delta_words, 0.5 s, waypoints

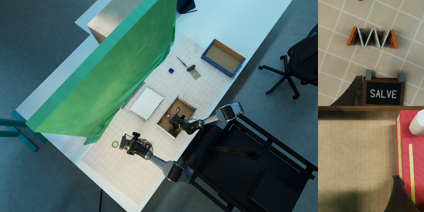R 126 1193 134, -34 88 33, 61 -6 79, 30. L -185 1114 -33, -25 96 9, 26 -2 96, 99. Camera 1218, 0 98 21, 100 0 0

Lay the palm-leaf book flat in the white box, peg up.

R left 3 down 15 away 1 ccw 1 tipleft 1 close 30 L left 37 down 13 near 18 tipnear 1 ccw 7 tipleft 1 open 1
